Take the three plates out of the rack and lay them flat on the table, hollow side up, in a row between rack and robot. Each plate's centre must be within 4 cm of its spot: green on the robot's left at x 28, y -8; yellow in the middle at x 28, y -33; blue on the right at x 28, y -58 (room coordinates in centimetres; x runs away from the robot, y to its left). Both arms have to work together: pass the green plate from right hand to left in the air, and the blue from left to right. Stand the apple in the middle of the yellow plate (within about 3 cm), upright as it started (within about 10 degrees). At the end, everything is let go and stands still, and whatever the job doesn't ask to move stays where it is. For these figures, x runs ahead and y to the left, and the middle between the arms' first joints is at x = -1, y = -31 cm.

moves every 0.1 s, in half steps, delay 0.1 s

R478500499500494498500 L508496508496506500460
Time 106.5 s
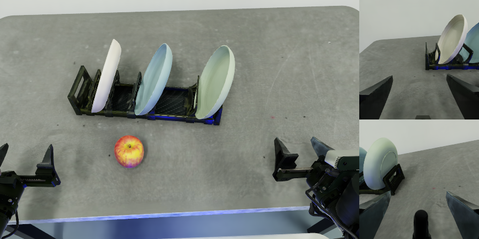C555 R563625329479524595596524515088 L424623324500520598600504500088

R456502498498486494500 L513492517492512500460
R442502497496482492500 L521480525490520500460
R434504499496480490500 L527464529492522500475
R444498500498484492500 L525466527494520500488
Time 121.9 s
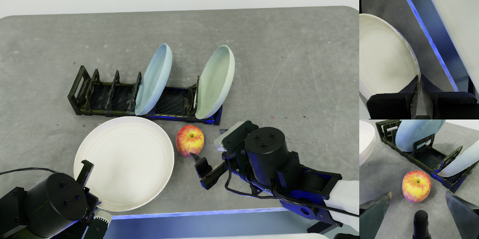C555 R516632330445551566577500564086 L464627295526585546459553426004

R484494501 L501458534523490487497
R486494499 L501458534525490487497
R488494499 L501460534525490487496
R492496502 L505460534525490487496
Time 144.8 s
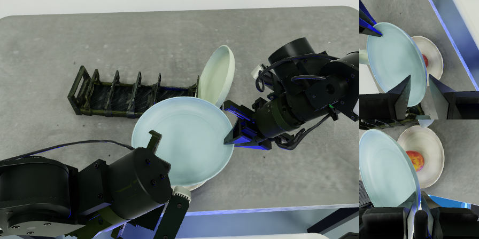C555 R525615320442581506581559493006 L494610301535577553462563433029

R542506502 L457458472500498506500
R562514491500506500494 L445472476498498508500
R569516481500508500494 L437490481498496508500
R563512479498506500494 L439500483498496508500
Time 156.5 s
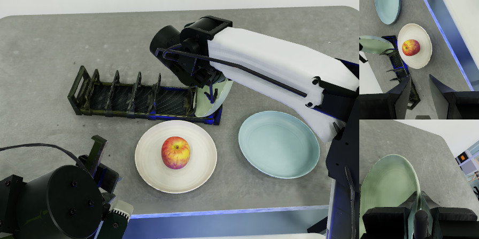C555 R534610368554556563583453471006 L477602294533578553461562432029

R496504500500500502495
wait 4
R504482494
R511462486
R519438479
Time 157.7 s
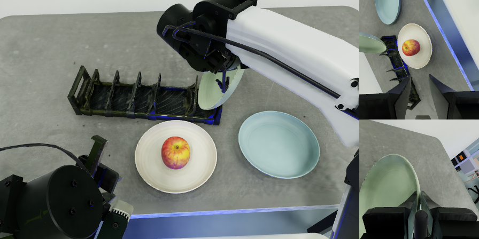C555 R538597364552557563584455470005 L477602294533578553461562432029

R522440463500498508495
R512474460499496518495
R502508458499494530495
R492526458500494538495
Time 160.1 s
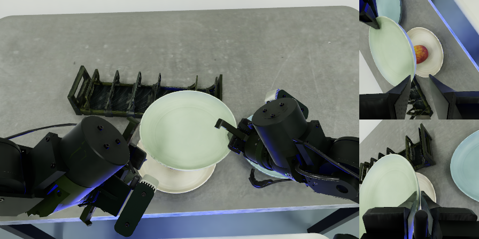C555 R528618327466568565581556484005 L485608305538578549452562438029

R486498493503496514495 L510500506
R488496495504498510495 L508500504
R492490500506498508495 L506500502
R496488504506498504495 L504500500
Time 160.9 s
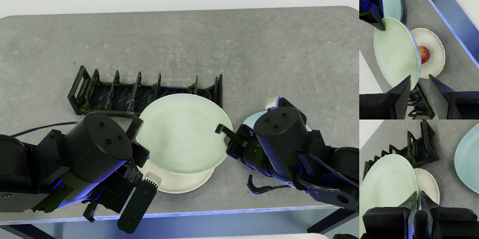C555 R526619325461565565577561484005 L486608306539578549452563439029

R498492502
R498496500
hold
hold
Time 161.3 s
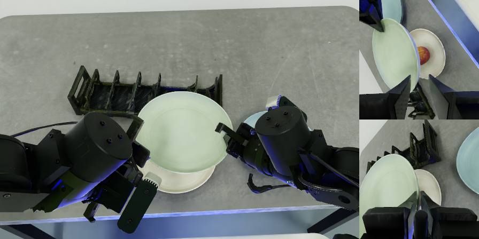C555 R526618325461564566577562486005 L487608306539578549452563439029

hold
L504506506498504504500
L510512510498506508500
L513518515498504508500
L515518515
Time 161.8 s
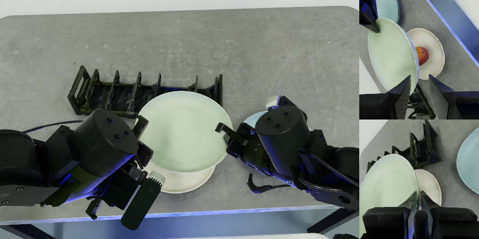C555 R526618326460564566577562486005 L487610307537580547448560439029

L513516515500502502500
L511514513
L508512508
L506510506
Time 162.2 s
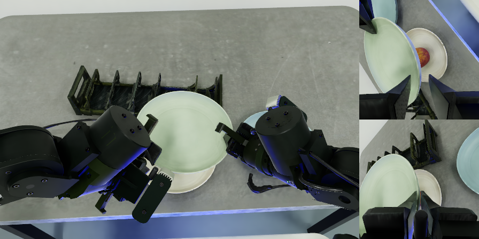C555 R526618326460564566577562486005 L490613310536581547447559439029

L506512506
L506514506
L506510504
L504506504498502500471
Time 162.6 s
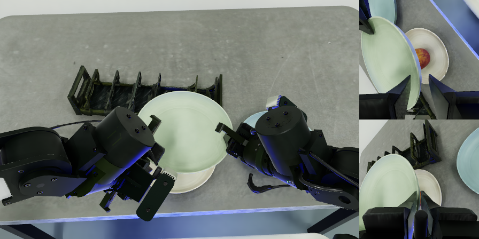C555 R526618325460564566577562486005 L491616311536581547447559439029

L504506502498502500471
L502504500500500502485
L502502500500500500492
L500500502500498500493
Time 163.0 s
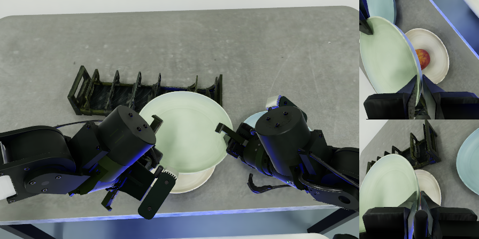C555 R526618326461564566577562486005 L491616312536581546446558439008

L500500502500500500493
R500498500500500502525
R500496498500500502525
R502496494498500500518
R506496492
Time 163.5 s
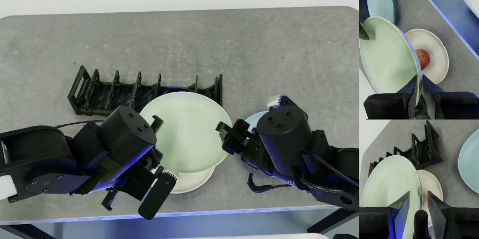C555 R525617326460563566576563486028 L491617312536581545446558439008

R513484483
R519472473
R541466472498502496540 L482502501
R559468473498502494540 L462504502
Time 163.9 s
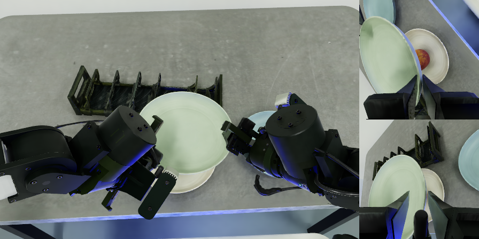C555 R527611322458562566575565487036 L490617312536581545446558439008

R551480478498502492540 L466504501
R541496486496498492525 L456510500
R542506496496498494512 L440518499
R540504498498498494500 L438516503
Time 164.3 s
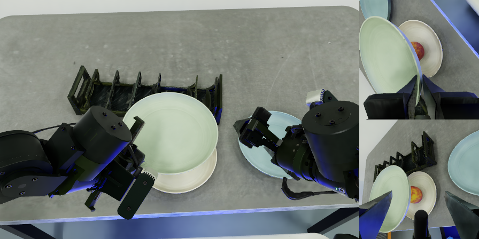C555 R536606320460562567575564485085 L482618312536581546447558439008

R522506495498496494500 L440518501502502498493
R508508492498496494500 L434522499
R502508494 L434522501
R504508496 L436520501502502498493
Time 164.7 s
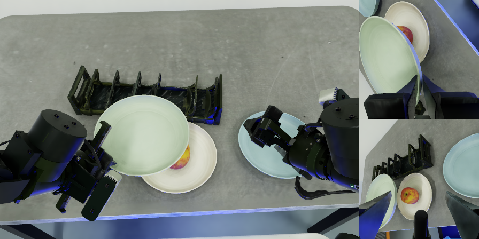C555 R539606319460563567576564486086 L468622313536581547448559438008

R504508498 L434522499
R504508498 L434522499
R504506498 L436524497500506498493
R504504500 L436524497500506496493
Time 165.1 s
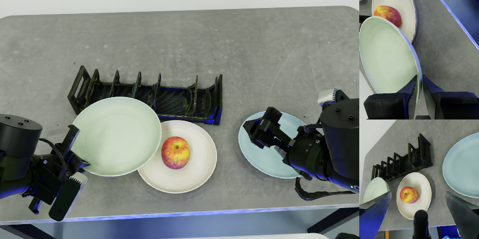C555 R539606319460563566576563486086 L454627314535580549450560438008

L436524497500506496493
L438524495500508496493
L442524495502508496493
L444524496500510496493
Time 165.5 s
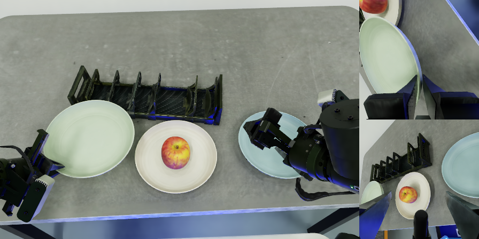C555 R539607319460564566577562486086 L439632315535579550452561437008

L454534498500510496493
L470538499502508496493
L480534499502508496493
L484524501502506496493
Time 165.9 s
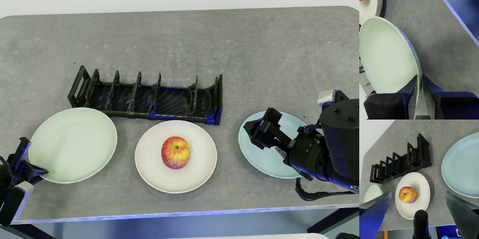C555 R540607319460564566577562486086 L429639315536579549451561438008

L492516502502504496493
L502516500
L506516500
L506516498
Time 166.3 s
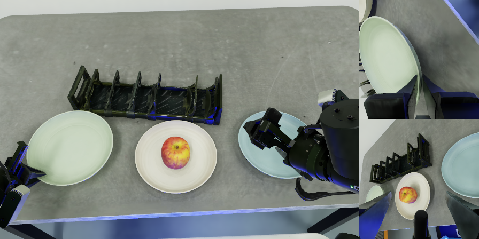C555 R540607319460564566577562486086 L426643316536579550450561439008

L506514500
L506514500
L506514500
L508512498
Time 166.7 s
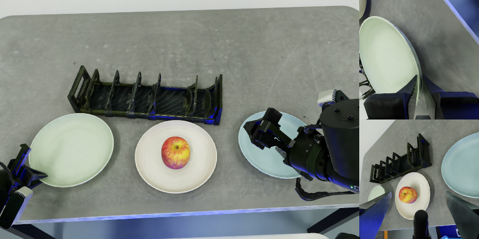C555 R540607319460564566577562486086 L426646316536579550450561439008

L508506496
L508502496
L508500496
L510500496
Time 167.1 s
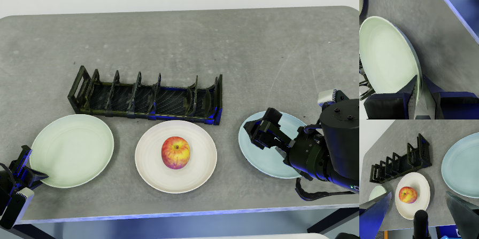C555 R540607319460564566577562486086 L425647316536579550449561439008

L510500496
L510500496
L506500496
L504502496
L504502496
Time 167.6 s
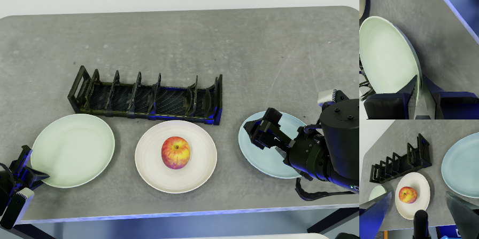C555 R540607319460564566577562486086 L426647316537578550450562440008

hold
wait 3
L500508500
L500518500498500502493
L498518502
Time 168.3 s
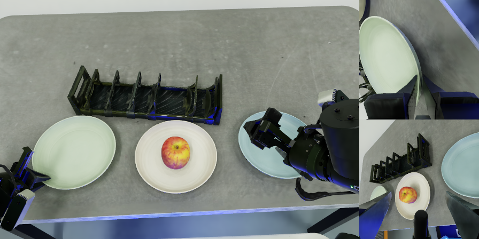C555 R540607319460564566577562486086 L427648316538578549451562439008

L494514504
L494506504500500506515
L494500502500500506515
L492496500500498504511
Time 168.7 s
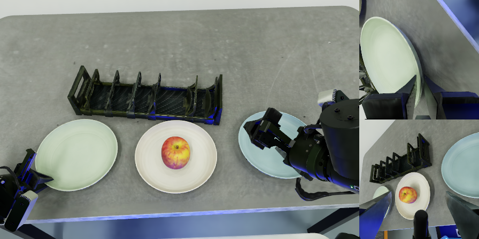C555 R540607319460564566577562486086 L427650316539578548450562439015

L488494497
L485476487
L481458479
L479432471496502504540
